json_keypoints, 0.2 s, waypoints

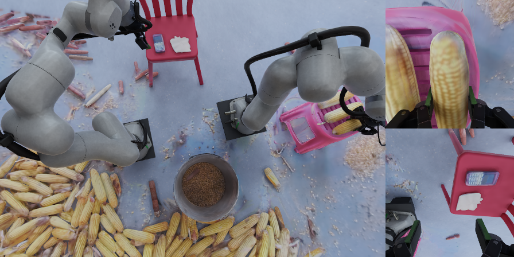R -401 -111 510, 0 26 -97, -100 0 0, 84. L 164 777 330, -1 -1 -100, 99 16 -1, 52. Camera 220 -47 1388, -20 5 -98, 23 97 0
{"right": {"points": [-401.2, -141.9, 625.8, -348.6, -110.7, 510.1, -453.0, -111.1, 509.7]}, "left": {"points": [165.5, 778.1, 450.3, 199.8, 782.2, 329.8, 128.5, 771.0, 330.8]}}

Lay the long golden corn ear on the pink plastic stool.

{"right": {"points": [-400.1, -141.7, 626.0, -348.3, -110.6, 510.1, -452.0, -110.8, 510.1]}, "left": {"points": [168.4, 775.3, 449.4, 184.1, 776.8, 329.4, 152.8, 772.0, 329.4]}}
